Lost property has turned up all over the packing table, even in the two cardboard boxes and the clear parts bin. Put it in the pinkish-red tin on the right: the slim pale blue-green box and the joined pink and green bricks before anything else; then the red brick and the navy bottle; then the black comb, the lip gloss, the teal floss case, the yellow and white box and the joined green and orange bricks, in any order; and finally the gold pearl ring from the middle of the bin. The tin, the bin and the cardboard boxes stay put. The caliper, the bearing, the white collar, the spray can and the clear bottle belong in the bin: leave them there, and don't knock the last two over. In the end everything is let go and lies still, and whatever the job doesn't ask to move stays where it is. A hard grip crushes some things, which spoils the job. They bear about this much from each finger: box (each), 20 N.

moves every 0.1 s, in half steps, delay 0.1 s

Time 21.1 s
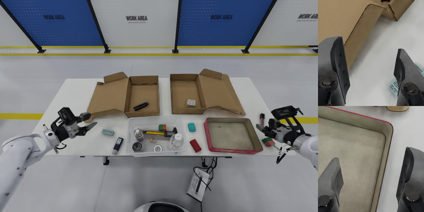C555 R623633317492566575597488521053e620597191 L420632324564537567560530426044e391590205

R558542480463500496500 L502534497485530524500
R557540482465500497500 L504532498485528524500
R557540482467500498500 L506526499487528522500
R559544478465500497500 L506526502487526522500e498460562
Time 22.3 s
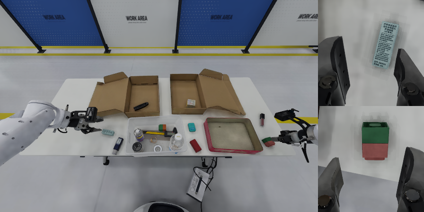C555 R646651307495595531596496526053e626586213 L424648322559578518503521402044e392569238

L498518499492514519500
L506518499490516517500
L500510500495508511500
L496510499495508511500
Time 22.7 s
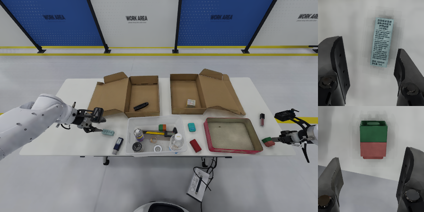C555 R646652307495595530596496526053e627585213 L425651322552585510493516401044e396564244

Re511486495 L497512498492510514500
Re511484495 L501514498493512517500
R504500498 L498512499495510514500
L498506499497506508500
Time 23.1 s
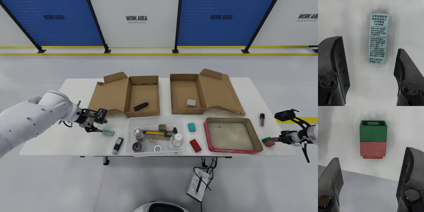C555 R647652307495595530596496527053e627584213 L424654321544590502485510402044e400562248

hold
hold
hold
hold
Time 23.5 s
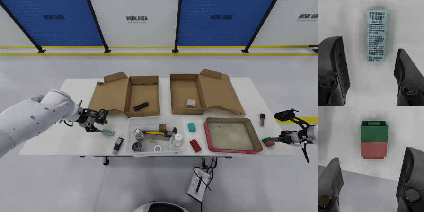C555 R646652307495595530596496527053e627583213 L424654321543590502483510402044e401562250

hold
hold
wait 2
R502524501 L494524501
R505542503 L490544500497500500500
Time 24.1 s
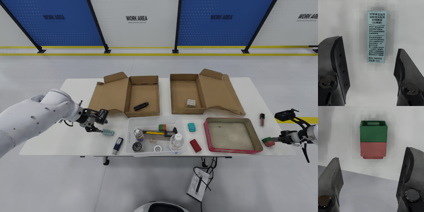C555 R647652308496595531596496526053e627584214 L425655322544590502484510402044e402563250

R500546500 L483548496
R499536502 L485540497
R499532502 L490534497499498504500
R498528499 L495530497
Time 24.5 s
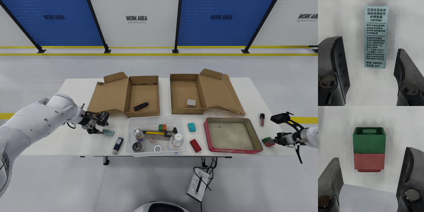C555 R648660308495595531596496526053e625586215 L423663321543590500484508402044e408567253

R498522499 L496524499e526512511
R497516500 L496518499e524508512
R497514500 L490516497
R497514500 L494514498
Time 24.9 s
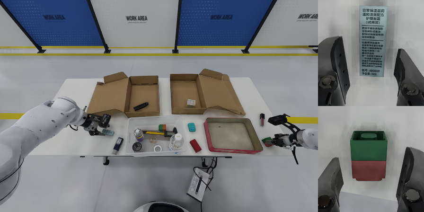C555 R648664308495595531596496526053e624587216 L422666322542591501484508402044e412570255

R497516500 L498518499
R497516500 L500516497
R497510500500500500495 L497512498499500502495
R497506500500500500495 L494508498499500502495
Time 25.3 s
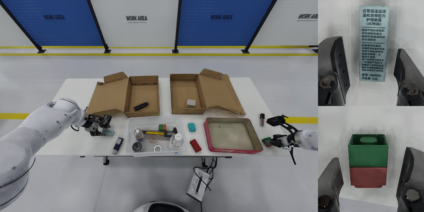C555 R648666308495595531596496526052e623587217 L422669322543590500484508402042e415572255

R497504500500500500491 L497506498500502500491
R497504498500500500491 L497504498500502500491
R497504498500500500491 L495504497500500503491
R497502500500500500491 L497504498500500503491e494496498
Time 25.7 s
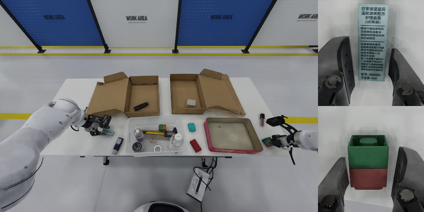C555 R648667308496595530597496526040e623588217 L422670321542591500484508402030e417574256

R499500502502500501491 L501498498500500497491e502500501
R499500502502500501491 L500500500500500500491
R498500499500500500491 L496504499500500503491
R498500499500500500495 L498502499500500500491
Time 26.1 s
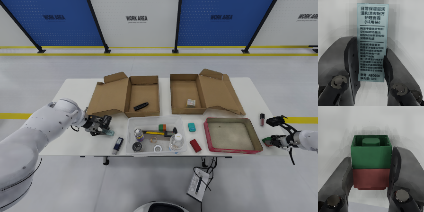C555 R647667308495595531597496526033e623588217 L422669321542591500484508402020e416573256

R501500498500500500495 L500500500500500500491
R501500498500500500495 L500502500500500500491
R501500498500500500506 L500500500500500500495
L500500500500500500495
